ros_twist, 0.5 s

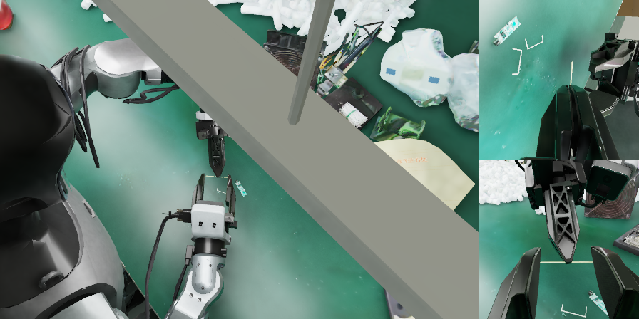R 230 1 86, 66 75 -4, 75 -66 -3, 39. L 245 18 77, -46 -69 -55, -36 -43 83, 0. Camera 126 -201 722, 23 31 -92, 80 -61 0

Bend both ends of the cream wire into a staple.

right_twist: {linear: {x: 0.007, y: 0.009, z: -0.018}, angular: {x: -0.01, y: 0.01, z: -0.01}}
right_gripper: {position: 0.037}
left_twist: {linear: {x: 0.000, y: 0.000, z: 0.000}, angular: {x: 0.00, y: 0.00, z: 0.00}}
left_gripper: {position: 0.000}
